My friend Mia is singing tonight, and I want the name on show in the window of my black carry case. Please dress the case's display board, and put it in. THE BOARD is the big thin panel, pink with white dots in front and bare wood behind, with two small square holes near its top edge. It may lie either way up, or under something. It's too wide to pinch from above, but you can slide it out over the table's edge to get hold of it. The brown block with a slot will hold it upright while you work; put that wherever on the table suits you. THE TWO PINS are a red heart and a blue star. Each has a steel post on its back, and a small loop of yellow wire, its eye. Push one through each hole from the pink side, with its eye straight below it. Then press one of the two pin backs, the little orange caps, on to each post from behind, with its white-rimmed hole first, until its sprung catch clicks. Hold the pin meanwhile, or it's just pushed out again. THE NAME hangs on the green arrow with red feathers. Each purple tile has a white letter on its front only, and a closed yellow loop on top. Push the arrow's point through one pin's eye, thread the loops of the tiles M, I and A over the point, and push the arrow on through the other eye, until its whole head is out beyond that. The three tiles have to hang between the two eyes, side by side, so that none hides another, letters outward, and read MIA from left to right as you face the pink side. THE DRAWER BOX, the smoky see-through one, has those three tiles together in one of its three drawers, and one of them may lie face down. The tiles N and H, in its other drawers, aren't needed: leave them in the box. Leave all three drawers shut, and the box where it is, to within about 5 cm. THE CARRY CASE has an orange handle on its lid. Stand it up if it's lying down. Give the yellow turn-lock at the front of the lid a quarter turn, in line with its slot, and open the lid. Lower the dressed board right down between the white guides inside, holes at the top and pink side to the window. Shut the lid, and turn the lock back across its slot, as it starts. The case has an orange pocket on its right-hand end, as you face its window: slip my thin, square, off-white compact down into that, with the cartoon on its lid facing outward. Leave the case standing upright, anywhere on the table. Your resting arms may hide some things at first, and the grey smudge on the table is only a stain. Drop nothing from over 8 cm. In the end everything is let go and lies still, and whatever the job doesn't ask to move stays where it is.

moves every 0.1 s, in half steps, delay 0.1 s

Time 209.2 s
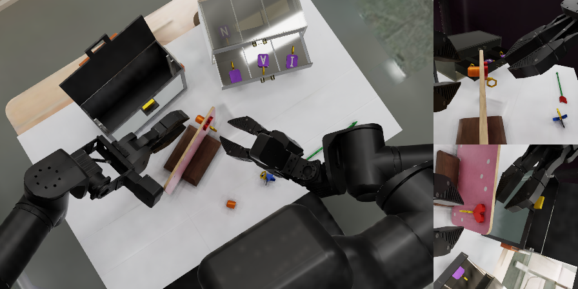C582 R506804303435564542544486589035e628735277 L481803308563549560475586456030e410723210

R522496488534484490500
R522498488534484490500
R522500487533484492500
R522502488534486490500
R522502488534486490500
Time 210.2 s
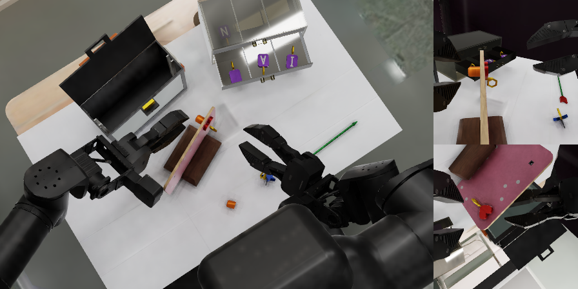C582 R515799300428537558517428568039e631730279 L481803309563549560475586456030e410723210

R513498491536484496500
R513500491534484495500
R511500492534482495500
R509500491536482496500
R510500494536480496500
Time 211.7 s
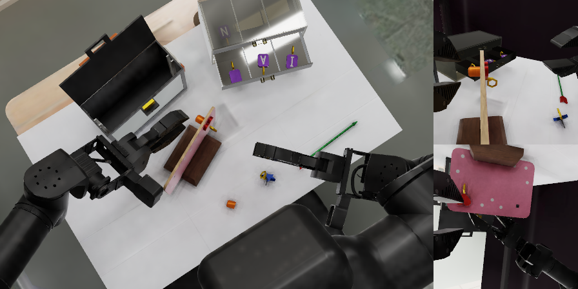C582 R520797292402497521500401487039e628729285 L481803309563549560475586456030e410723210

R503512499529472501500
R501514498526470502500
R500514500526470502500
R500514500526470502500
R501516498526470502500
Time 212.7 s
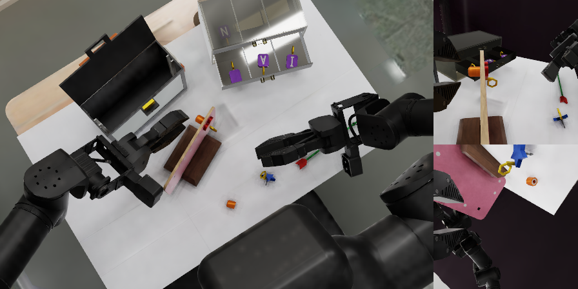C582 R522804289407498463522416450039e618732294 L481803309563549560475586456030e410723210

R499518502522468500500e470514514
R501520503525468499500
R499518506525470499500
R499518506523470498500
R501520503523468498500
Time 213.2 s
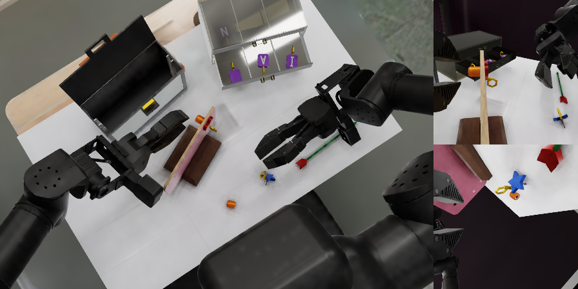C582 R524809288422510438537427442039e612734299 L481803309563549560475586456030e410723210

R501522503524468497500
R501522503524470497500
R501520503524470497500
R502522501525468495500
R502522501525468495500
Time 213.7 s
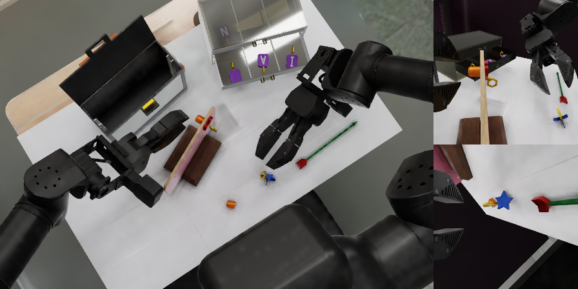C582 R526815288444528422551438441039e605734304 L481803309563549560475586456030e410723210

R500520500524468497500
R498510499514482498500
R497508501512484499500
R505518498515480497500
R500514500515480497500
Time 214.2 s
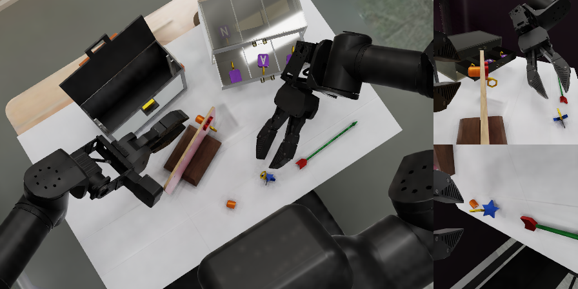C582 R527820288462543418562446443039e600733307 L481803309563549560475586456030e410723210

R498512499514482498500
R500512500514482498500
R501514498515480497500e480488517
R498510499510486498500e481488515
R497502501504492500500
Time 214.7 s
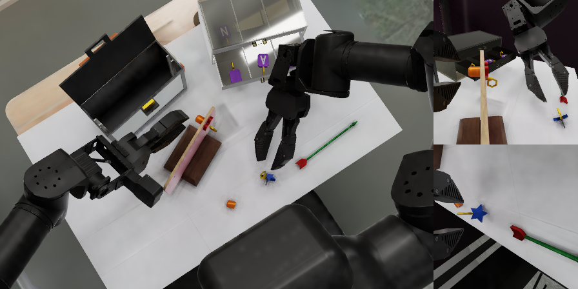C582 R528823288477554419569450447039e597731310 L481803309563549560475586456030e410723210

hold
hold
hold
hold
L501454498488498505516
L499408497475494510516
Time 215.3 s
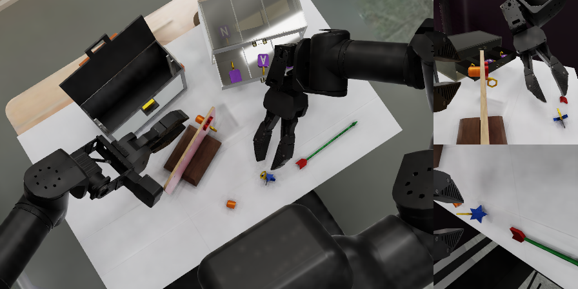C582 R528823288479555419570451448039e596731311 L480803308562552559474584453032e410722209

L519396485478496509513
L533422461477496511505
L542462439476498508500
L548480437483498507500
L543498432481498506500
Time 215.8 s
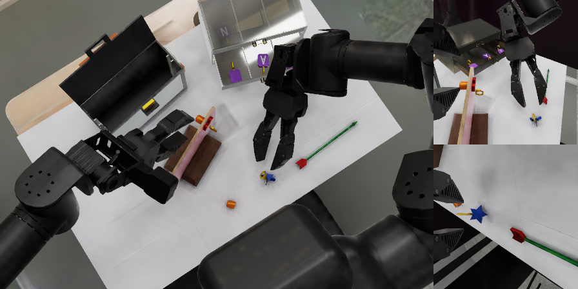C582 R528823288479555419570451448039e596731311 L484786300553569549470569434045e405713205

L535496453487500503500
L531496457489500504500
L533500443484498505500
L544500430481498506500
L531500453489500504500
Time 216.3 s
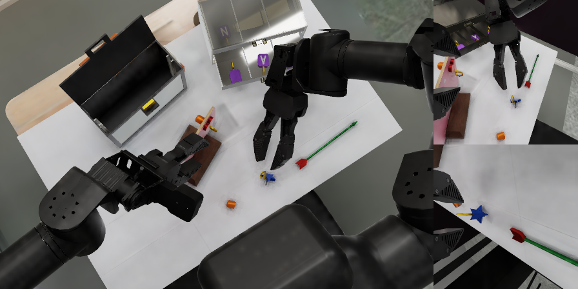C582 R528823288479555419570451448039e596731311 L492786287547578540469557424045e404713204

L535504453487500503500
L533512443480496508500
L543510437481500506500
L537528445478498507500
L532546449473496509500
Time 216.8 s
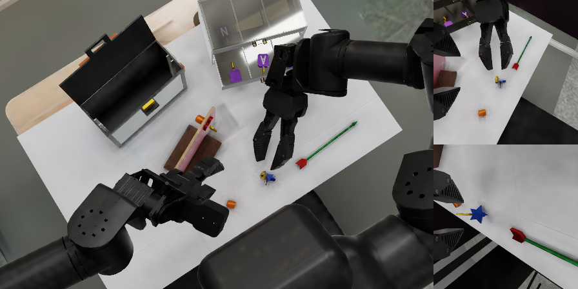C582 R528823288479555419570451448039e596731311 L499789275541586530469544416045e406714208

L526536462482498504500
L517544475484498505500
L510564480478496507500
L511566483478498507500
L503568490481496506500
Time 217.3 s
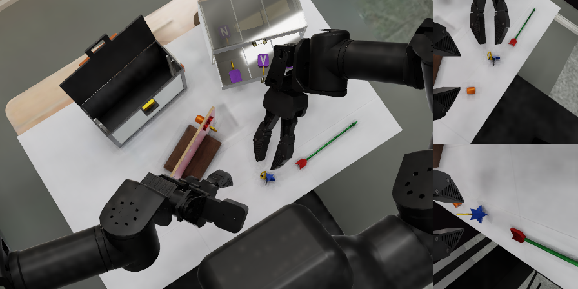C582 R528823288479555419570451448039e596731311 L503801268534593515469526408045e411720217

L503572495481496506500
L501572494480496508500
L504550493487498504500
L503542495489498504500
L503540495489498504500
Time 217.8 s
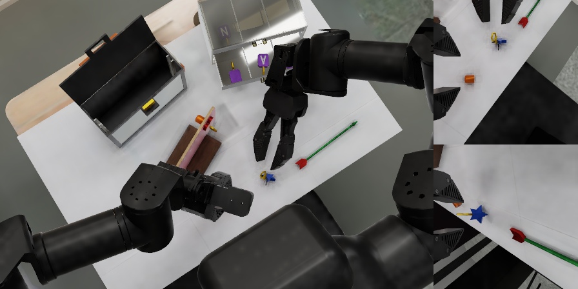C582 R528823288479555419570451448039e596731311 L503816267529596503472512405045e418726224

L504538493489500504500
L502532492492500503500
L503524495493500501500
L503520495493500501500
L504518497
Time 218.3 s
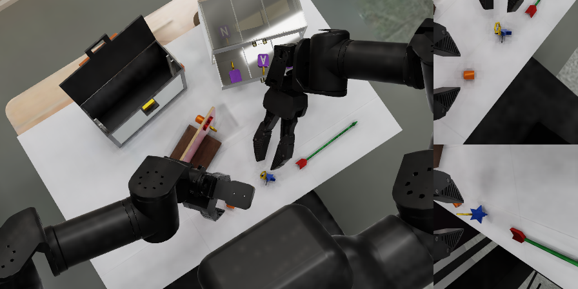C582 R528823288479555419570451448039e596731311 L503823267526596497472504404045e422729227

L505516494495500502500
L504516493
L503516495495500502500
L503512495
L504504496
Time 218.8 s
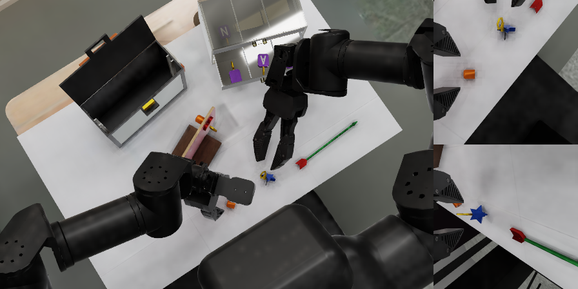C582 R528823288479555419570451448039e596731311 L503827267525597494473501404045e424730228

L504502496
L505502494
L505502494
L505500494
L504500496
L503500495
L504500496
L504500496
L504500496
L504500496
L504500496
L503500495
L502502496
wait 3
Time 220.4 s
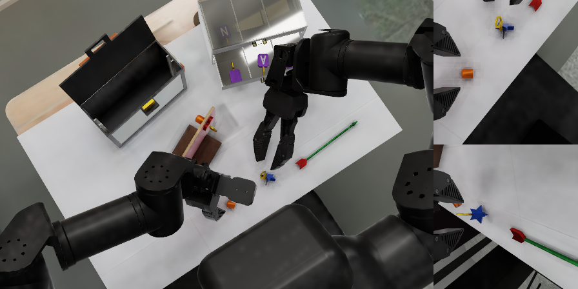C582 R528823288479555419570451448039e596731311 L504827267525597493473500404046e425731228

hold
R496506491503502499475 L504516496500498500485
R493512483503506499475 L508532493500498500485
R494514477501506498481 L508536493500498500488
R498514477501506498492 L506532496500498500495
R499510479 L505522498
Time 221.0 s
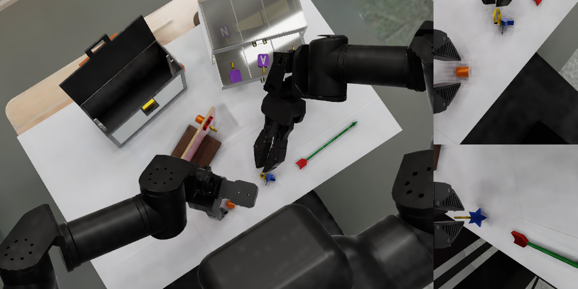C582 R526826286476557422568453444015e596731310 L505833265525597493474500403032e426733228

R502508483 L503516499
R500508487 L502508501500500500469
R498508486 L501502503500500500469
R501506489498498499486 L501500503503500499479
R504504493498498499486 L499500502502500501485
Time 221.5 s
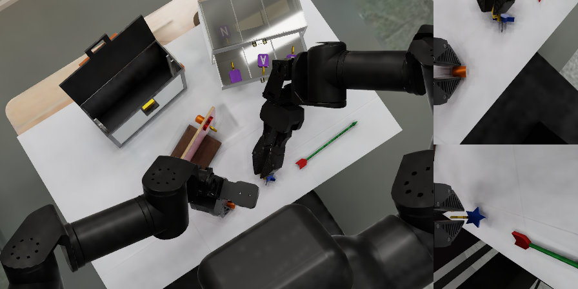C582 R525828283475557422568453444011e596732310 L506836265525597493474500403016e428735228

R502502496500500500492 L500500500500500500485
L500500500500500500485
hold
R504502500
R504502500
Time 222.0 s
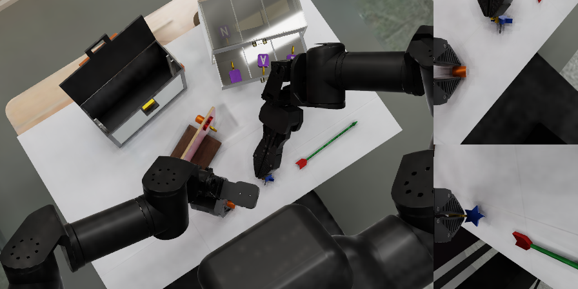C582 R525828282475557422568453444003e596732310 L506836265525597493474500403016e427735228

R504502500
R504502500
R504502500
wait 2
L498470499
L500444500
L502434505
L502458505
R503486499 L500484504
R503472499 L499496502
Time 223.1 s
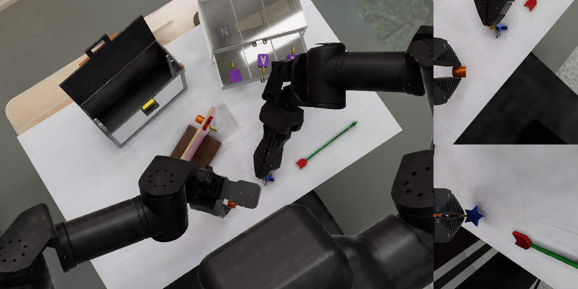C582 R525827282475557422568452444003e596732310 L506826265525597493474500403016e425731228

R497466501
R494478504
R494482504
R496480503
R496480503
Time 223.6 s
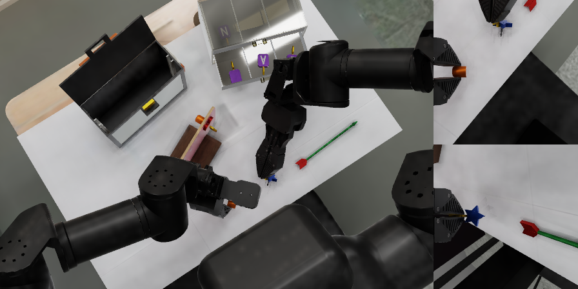C582 R526823281476557422568452444003e599729310 L506826265525597493474500403016e425731228

R496480503
R495480502
R494480504
R495486502
R496492503
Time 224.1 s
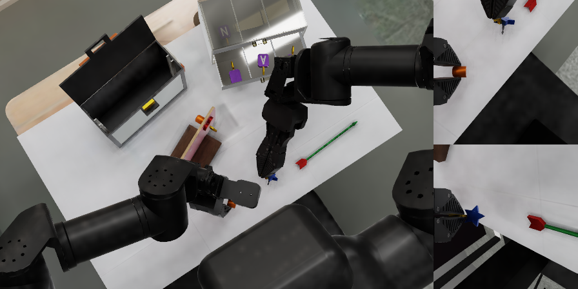C582 R526819282476557422568452444003e601727311 L506826265525597493474500403016e424731228

R496494503
R496494503
R496496503
R496496500
R496496500
R496496500
R496496503
R496496503
R496496503
R497496501
R497498501
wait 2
R499496497493508496497 L473496491509504496490
R500494496485516490497 L446492479520506492490
R503498495484518487497 L436492472522504493490
